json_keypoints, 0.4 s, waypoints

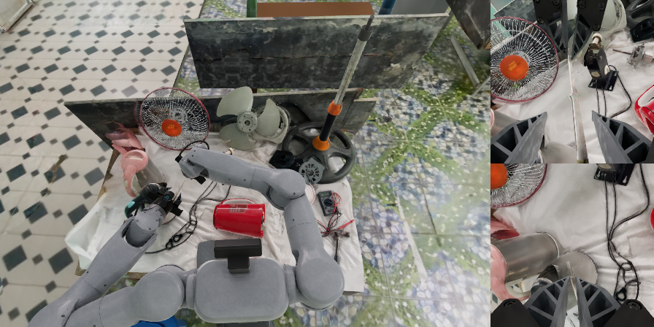R 465 213 351, 31 30 -90, -59 -69 -43, 4. L 387 264 342, 80 -20 -57, -47 -80 -38, 42. Camera -96 -20 1329, 52 -1 -85, -4 -100 -2
{"right": {"points": [428.7, 176.6, 459.7, 472.5, 221.0, 356.4, 458.2, 204.2, 346.0]}, "left": {"points": [291.0, 287.6, 409.6, 372.6, 239.1, 330.0, 401.5, 288.1, 353.6]}}

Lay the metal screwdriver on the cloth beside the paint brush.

{"right": {"points": [428.6, 176.3, 459.5, 471.0, 219.1, 355.2, 459.3, 205.3, 346.7]}, "left": {"points": [309.0, 285.0, 393.5, 390.5, 236.3, 313.9, 419.5, 285.4, 337.5]}}
